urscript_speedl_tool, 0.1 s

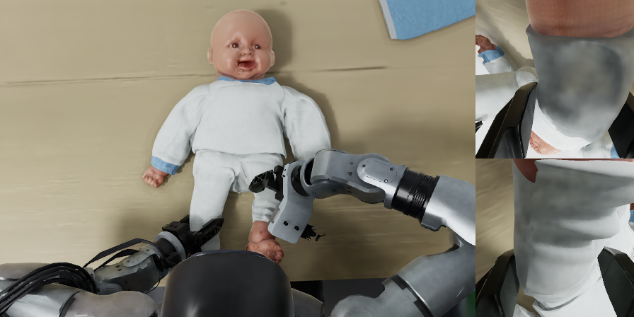R 45 759 33, -47 87 -14, -84 -39 38, 55. L -62 827 -12, 58 66 48, -79 60 12, 49. Camera 861, -1 99 12, 100 1 0

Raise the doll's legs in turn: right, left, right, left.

speedl(in_tool([-0.033, 0.053, -0.043, 0.23, 0.65, 0.49]), a=5) # right
rq_move(210) # right
speedl(in_tool([0.000, 0.000, 0.000, 0.00, 0.00, 0.00]), a=5) # left
rq_move(233) # left
